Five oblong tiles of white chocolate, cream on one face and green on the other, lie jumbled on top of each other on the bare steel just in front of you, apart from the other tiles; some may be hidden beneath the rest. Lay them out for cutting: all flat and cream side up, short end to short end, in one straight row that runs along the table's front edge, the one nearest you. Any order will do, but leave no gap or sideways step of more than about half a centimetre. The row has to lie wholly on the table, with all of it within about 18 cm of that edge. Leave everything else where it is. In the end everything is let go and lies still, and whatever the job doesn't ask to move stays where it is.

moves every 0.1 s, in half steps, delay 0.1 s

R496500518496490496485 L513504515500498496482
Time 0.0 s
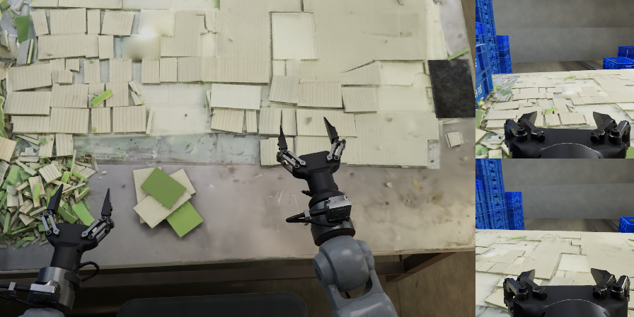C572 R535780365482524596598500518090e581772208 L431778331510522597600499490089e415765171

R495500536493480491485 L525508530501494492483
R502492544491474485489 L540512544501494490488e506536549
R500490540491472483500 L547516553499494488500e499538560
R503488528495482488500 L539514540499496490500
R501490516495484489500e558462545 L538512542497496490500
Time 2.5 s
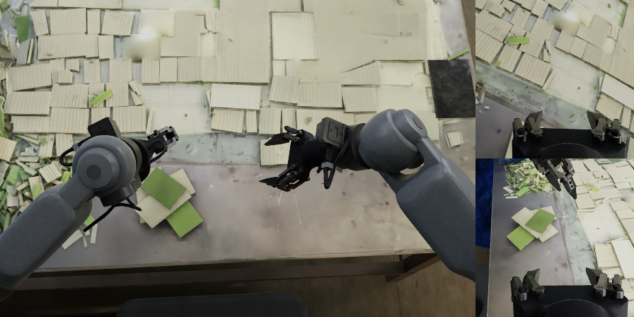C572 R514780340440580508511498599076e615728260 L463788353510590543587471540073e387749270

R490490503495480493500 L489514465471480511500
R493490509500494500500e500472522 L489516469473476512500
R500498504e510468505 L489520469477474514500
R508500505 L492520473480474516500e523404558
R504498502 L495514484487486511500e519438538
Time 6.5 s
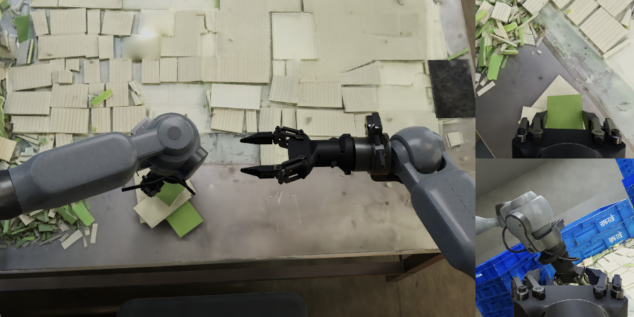C572 R503757338400497501500547588076e614733258 L462801339479597511564505577056e393711297

R478502494490504519500 L508456497524528482490
R489504493495500506500 L512456497524528482490
L516454497526528480490e436506450
L514454497526528480490e437510446
L517458491524528480490
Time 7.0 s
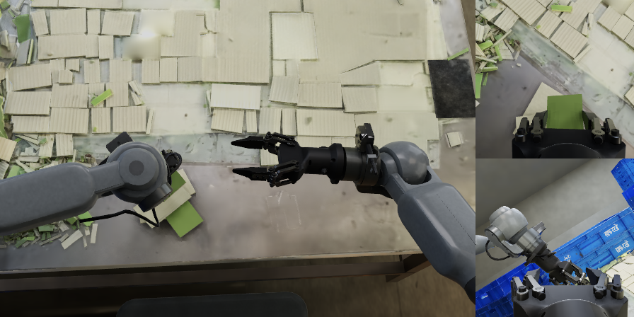C572 R500758338401490503497551586076e612737257 L464791340501594535579478557056e378709286

L516458495524528482490
L516458495524526482490
L518458496524526482490
L518460496524526482490e454514436
L516460497524526482490e458514434
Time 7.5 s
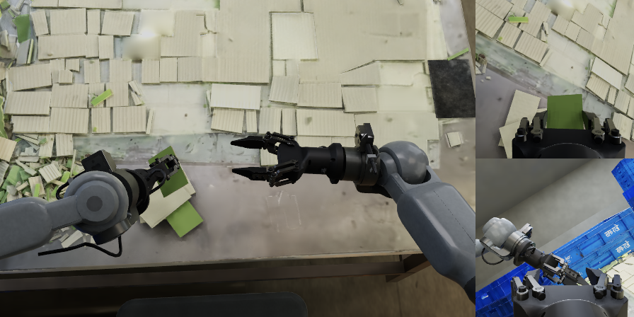C572 R500757338401489503497551586076e612737257 L469780341526582552585455529056e365709272

L518462496522526480490
L518460498524526482490
L516462499524526482490
L518464498524526482490
L514470497524526484490
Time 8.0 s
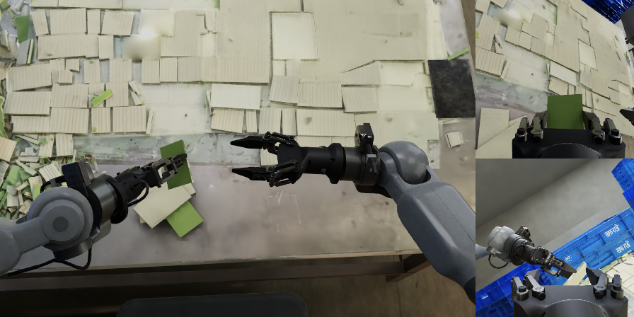C572 R500757338401489503497551586076e612737257 L475770341552562558578438496056e357710259

L516472497522526484490
L512474503522524482490
L512476505524524482490
Re504492504 L510480503522524484490
Re503490506 L512480503522524484490
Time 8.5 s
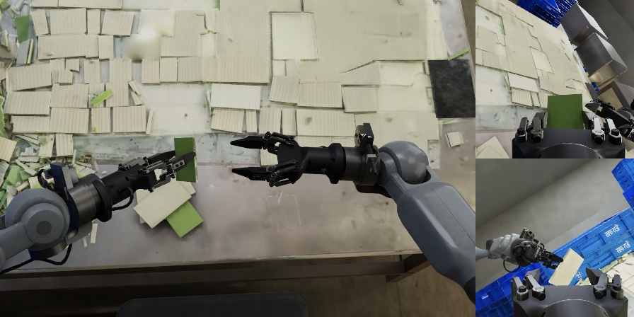C572 R500757338401489503497551586076e612737257 L481761341575540553562431464056e354711252

L512480505524522484490e502520498
R504500502 L512484505524524482490e508524505
L515480507524524482490
L511484511524524484490
L513484509524524482490
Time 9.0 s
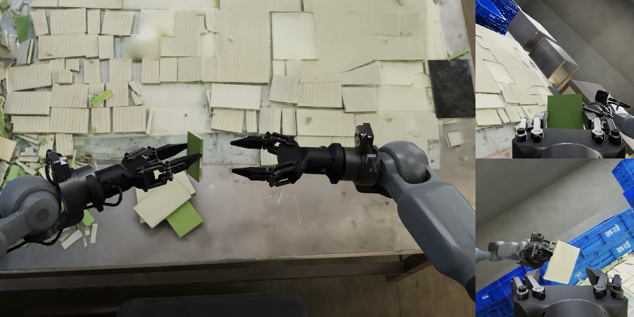C572 R500757338401489503497551586076e613736258 L486755340590516540539434437056e356715254

L509490511522522484490
L503496508513512491490
L503496508513512491490
L510490503517518486490
L507496507515514489490
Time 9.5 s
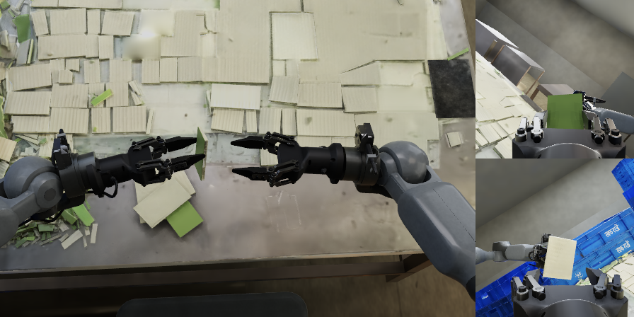C572 R500757338401489503497551586076e613736258 L489752340597499524519441421056e361720262

L505498509517516490490
L510494505524524484490
L505500511515514489490e530530527
L497506514e510516503
L495498506
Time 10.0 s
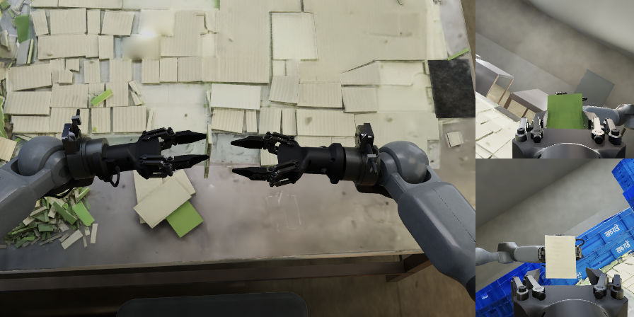C572 R500757338401489503497551586076e613736258 L491752341599488511504450413056e367725269

hold
hold
R480500500
R460498498
R448494495502500502500
R450494493
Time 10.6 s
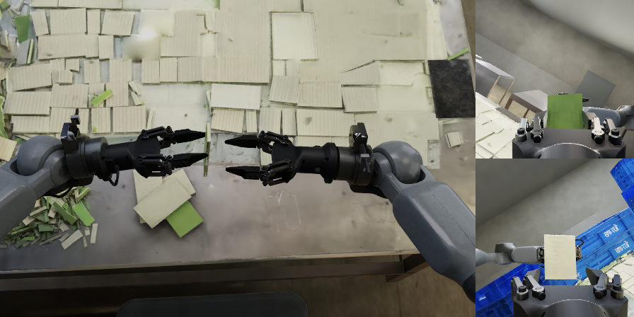C572 R495757338401489504498551586076e612737259 L491752341599488512504450413056e367725268

R464496495
R474498496
R484498499
R488498497
R492500497500500500469
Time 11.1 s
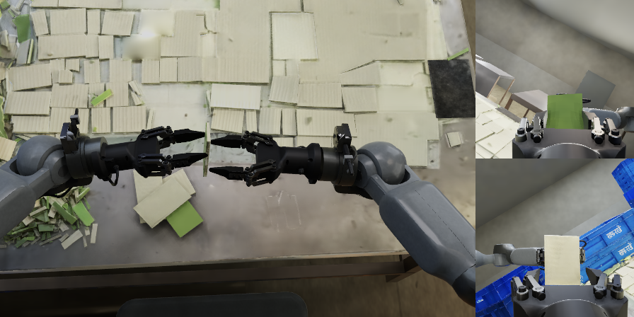C572 R490757338401489504498550586076e610739260 L491752341599488512504450413056e367725268

R494500497500500500469
R496500498500498500478
R496502498500498500488
R496500498500500500488
R498500498500500500488
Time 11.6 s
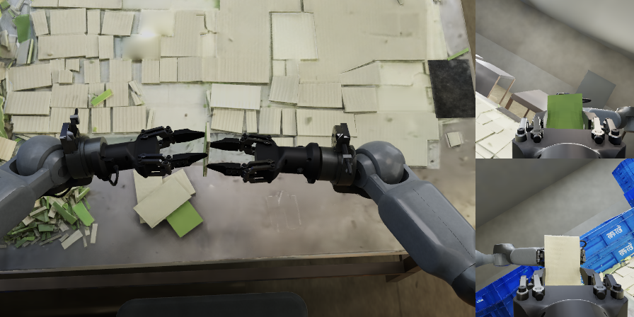C572 R489756338401489504498550587057e610739260 L491752341599488512504450413056e367725268

L502500500500500500518
L502500500500500500518
L502500500500500500515
hold
hold
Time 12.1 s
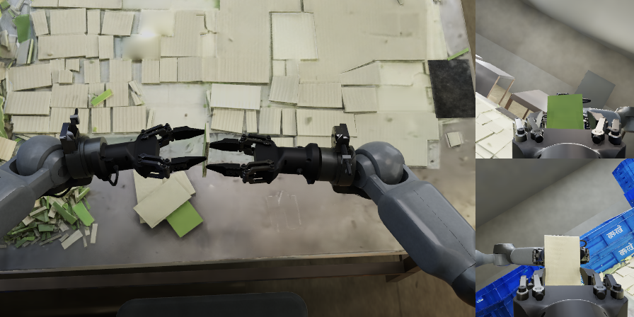C572 R489757338401489504498550587057e610739260 L491752341599488511504450413073e366725268

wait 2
R512502499 L488502499
R522502500 L476504498
R538508501501500494490 L460508498499500506500
R544512502503498490490 L450514497501498512500
R546516500508496477490 L440518495502500526500
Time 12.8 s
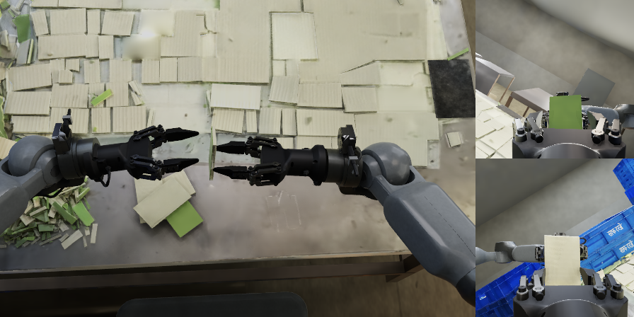C572 R494758336400492502497550587057e612736259 L485753341599492511506451413073e364722265

R544518498511492465490 L437522488501502536500
R545516496514492461490 L433520490505502539500
R545518496513492463490 L433526486505502537500e472466459
R528510497508494477490 L459518490502500522500e484486472
R526512496508494479490 L459514492502500520500
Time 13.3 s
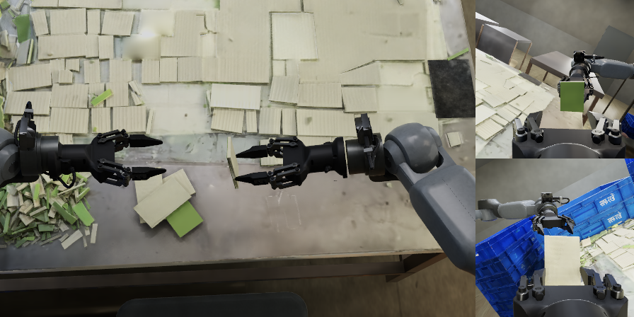C572 R503764335402520495504542591057e616727259 L470759338597521510519457412073e357713258

R533526489509492471490 L445528483501502530500
R527514494508496479490 L453518492502500522500
R527514494508496477490 L457520490502502522500
R535530487509492469490 L445534483501502532500
R527516494508494479490 L455520490502500522500
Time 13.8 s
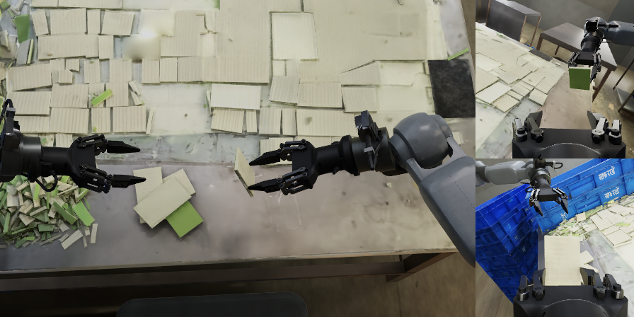C572 R510772331410543491508535593057e618722258 L457766335589544509527464411073e354709253

R527518494508494477490 L457520488502500522500
R533534487509492467490 L446536481501502532500
R525518492508494479490 L457520490502500522500
R523518490508494479490 L463520489502502522500
R534538485511492469490 L447534483501502534500
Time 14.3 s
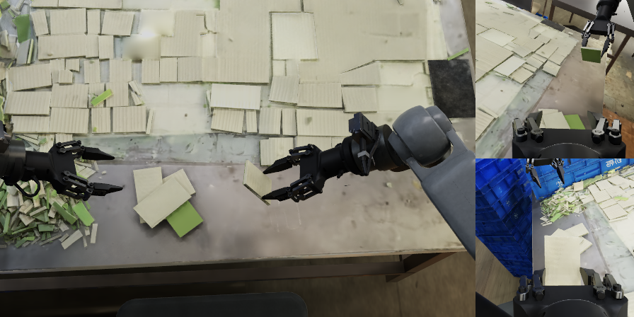C572 R516779329422562490509528596057e620718258 L447772332578562509533472410073e352704248

R536540483513490463490 L441532483503502538500
R536540483511490463490 L447530483503502536500
R532538485511488463490 L453530484501502536500
R530538485511488463490 L457528484503502538500
R522538484511488465490 L469522487503504538500
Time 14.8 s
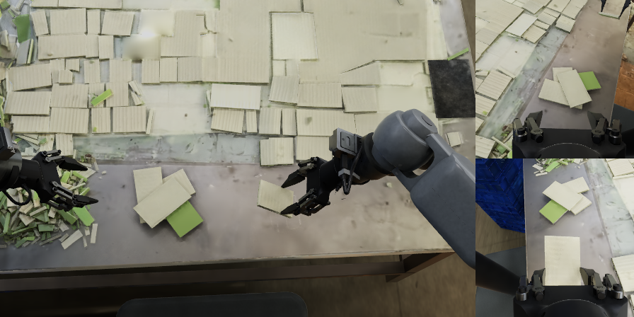C572 R526790324449586491508515599057e620714261 L432780329551585510540487409073e352697249

R520538484511488465490 L477518488503504536500
R515536485511488463490e491424549 L481512490503504538500
R509532487509488467490e479346576 L477510490501502538500
R522520498509492471490e476348568 L481506492501502528500e548384547
R536520503511494465490e455326578 L485504493501502512500e526440518
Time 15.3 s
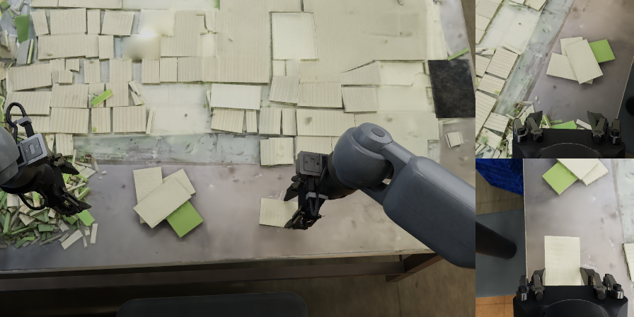C572 R526799320470595493502508600057e615702270 L429782328525596512539501408073e358675258

R538520505513494465490e434330580 L493504493
R536516505513492465490e425350575 L496502498
R530508507509492473490e437398552 Le517472510
R516504505506492482490 Le523462512
R506510505505496488490 L494500499
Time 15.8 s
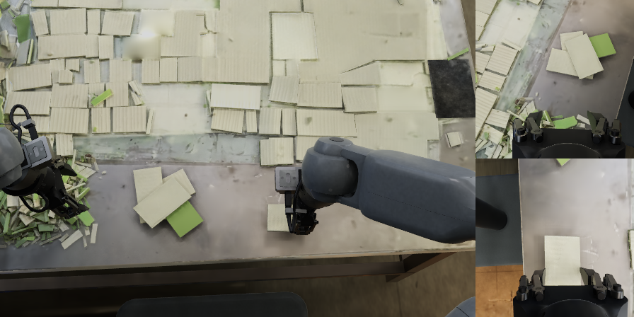C572 R531804320491600499499501600057e603676284 L428783328524596511538501408073e362666261

R504512500503496486490e444452537
R504512500503494486490e436450538 Le525462512
R504508502505494488490 Le533450517
R504502502503498494490 L494500501
Re488488505
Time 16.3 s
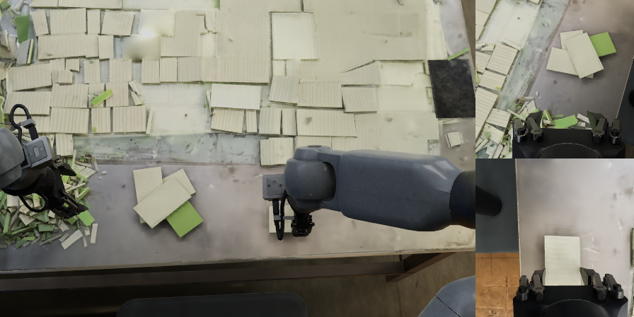C572 R532807320500600501496499600057e594669291 L428783327524596511538501408073e366661262

Re492488503
R503498506
R502498504
hold
hold
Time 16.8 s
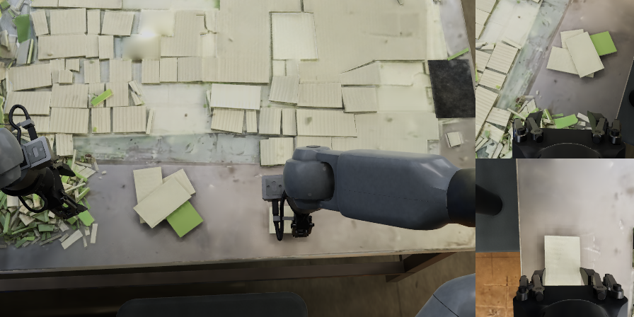C572 R532807320500600501496499600057e593668291 L428783327524596511539501408073e366659263

hold
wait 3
R498510500
R496520500
R498522498e470488517
R498518498e462478517
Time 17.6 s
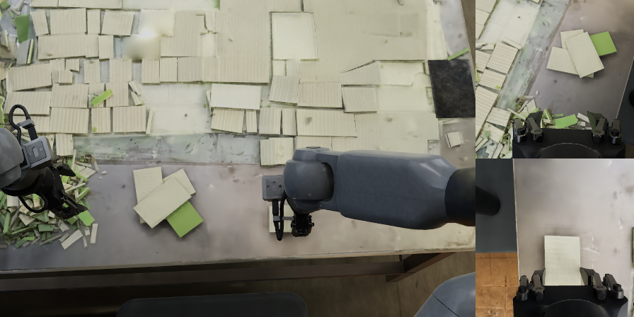C572 R531809320498600501497499600057e591668292 L428783327524596511539501408073e367659263

R506510503
R502508502
R500504500e477482508
R500504498e479482506
R504502498500498500516
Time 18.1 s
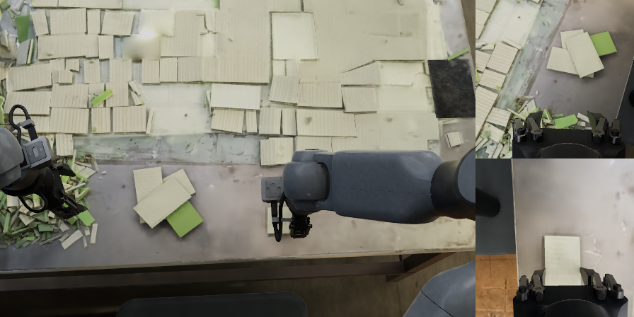C572 R532811320499600502497498600057e586665294 L428783327524596511539501408073e367659263

R502502498500498500516
R502500498500500500513
hold
hold
hold
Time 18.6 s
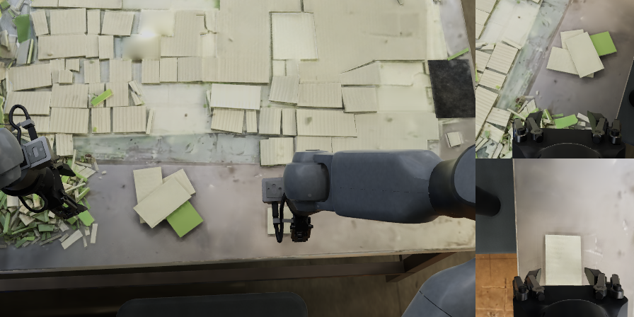C572 R532811320499600502496498600072e585662294 L428783327524596511539501408073e367659263

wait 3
R500490500
R500480500
R494466503498496500500e467450493
R488458505498490502500e455436492
R468450515500480502500
R448448517497476506500
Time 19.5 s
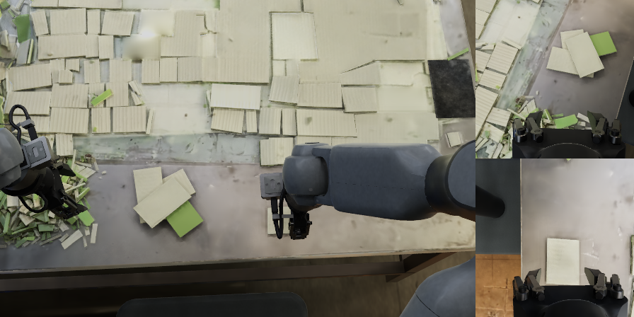C572 R529803320497600499490500599072e579655293 L428783327524596511539501408073e367659263

R434458522497478506500
R431468526498480504500e439474512
R428474520498480504500e436480516
R456484516500488502500
R453488514500490504500
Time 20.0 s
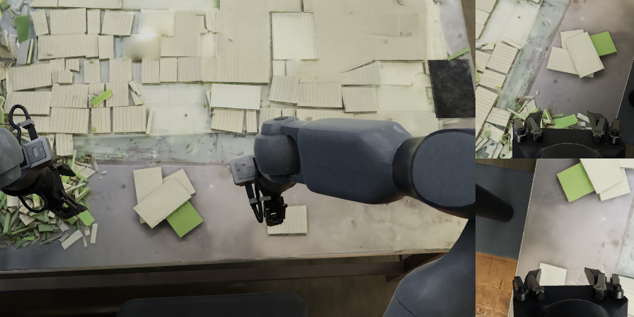C572 R513795324493600496474502597072e569650295 L428783327524596511539501408073e367659263

R441490513498486504500
R424488515498482504500
R451494510498488502500
R451498510498490502500
R439500510496488504500e478530524
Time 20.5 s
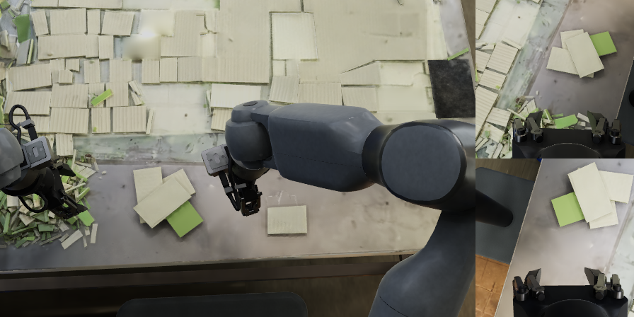C572 R501792327490599493465503594072e561651298 L428783327524596511539501408073e367659263

R422498515495484506500e475538530
R447500509498490504500
R447504507498488504500
R437506508496484504500
R424506513497482506500e471550530
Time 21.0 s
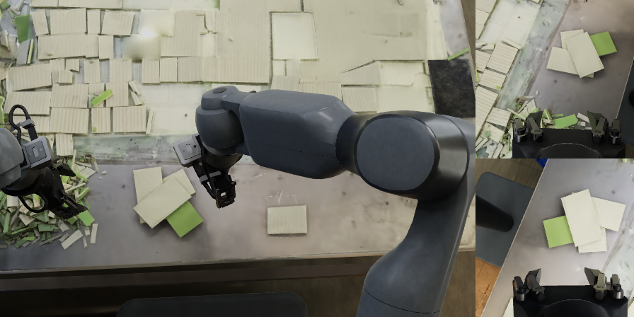C572 R486792330488599489454504589072e556657303 L428783327524596511539501408073e367659263

R449506507498488504500e494548524
R454510500495490506500
R457512504496488504500
R455512504498488504500
R464512503498490502500e494544518
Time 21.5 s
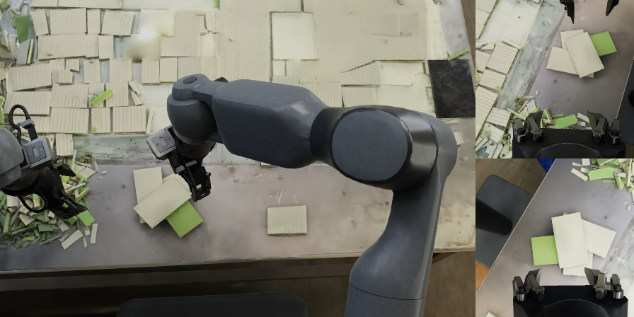C572 R474793333485598486444503583072e551665308 L428783327524596511539501408073e367659263

R476510500498492502500e507546517
R476512496495494506500
R484512497496492504500
R486512499498492502500
R484514497498492502500e503536510
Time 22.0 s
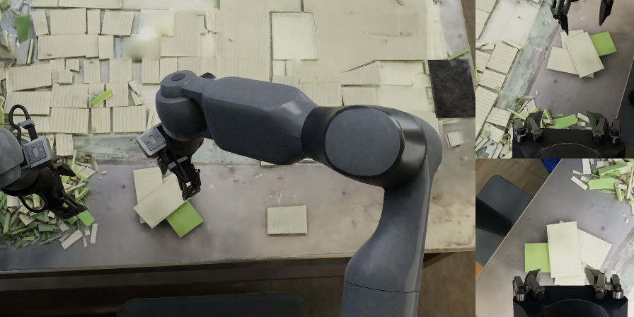C572 R470795333485597484438503579072e550672310 L428783327524596511539501408073e367659263

R486514495498490502500e507542511
R485514493496492504500
R490508497498496504500
R496504498
R498502498
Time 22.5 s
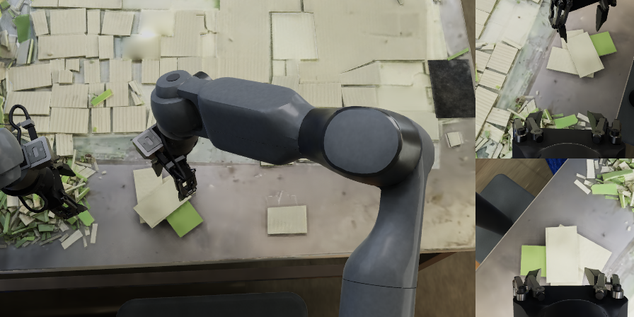C572 R468797333484597482434503575072e550677312 L428783327524596511539501408073e367659263

R498502498
hold
R498502498
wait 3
R493520491
R483538484
R484548478 Le527468512
R488546481e499552508 Le535460515
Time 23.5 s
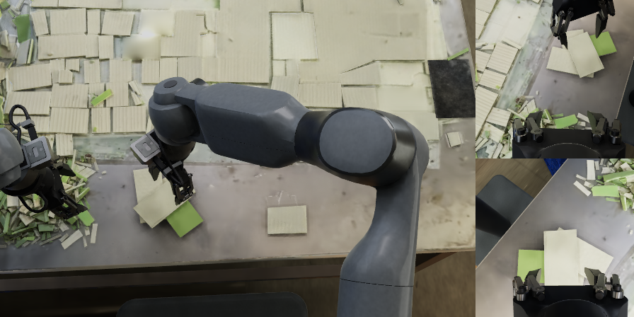C572 R465803331483597482434502575072e549680312 L429783327525596511539501408073e368658263

R495534488e507548507 L494500501
R493520489
R498510498 Le529470513
R500506500 Le537462515
R500504500500500500473e508518501 L494498503
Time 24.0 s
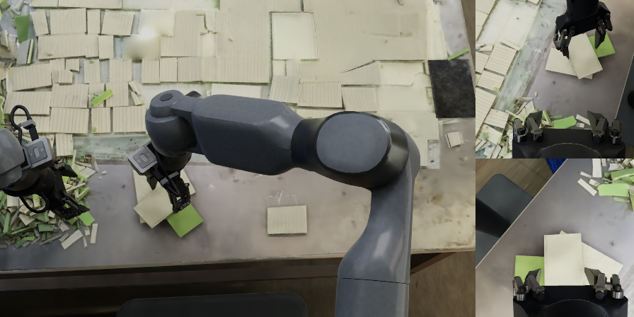C572 R464808329484597482434503575072e549687313 L429783327525596511538501408073e372653265

R500502500500500500473e508516501
R500502500498502500480
R502502500500502500485
R502502500500500500485
R502500498500500500485
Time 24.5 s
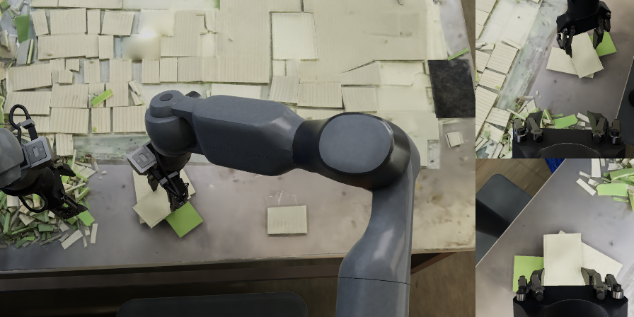C572 R464808329483597482434503575060e550688313 L428783327524596511539501408073e374651266

hold
hold
R502492502 L506500499500514504500
R502482502 L510502497499528510500
R510468503500504500490 L524504496499536512500
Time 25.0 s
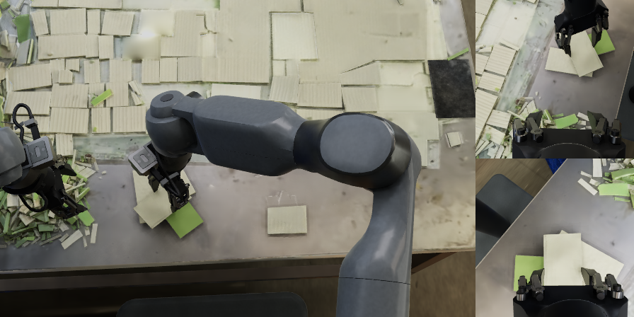C572 R465807329484597481434504575060e552688313 L429783327522597509530502404073e378649268

R518458504502506500490e539490493 L534504497499536510500
R542458502504514498490e563490488 L545506496499534510500
R556464497502520500490 L547508494499532510500
R548474498502514500490 L539506493499524506500
R552480503504512500490 L537506495500520504500
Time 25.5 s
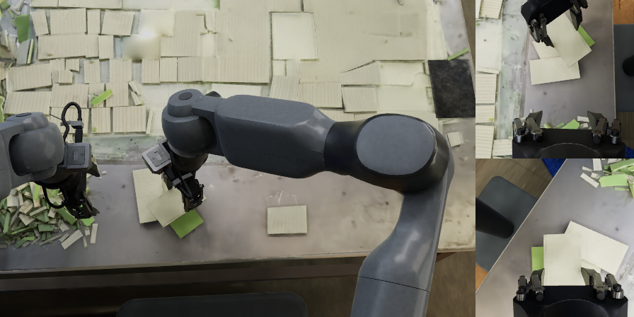C572 R475800328484597484443504582060e563685310 L438784327515599504502503400073e389646277

R562484498504514500490 L541508494499522506500
R577484497502516500490 L547508492499524506500
R550488501500510500490 L531504495498516504500
R550490501502510500490 L531506495498516504500
R560492497502510498490 L538508497499520506500
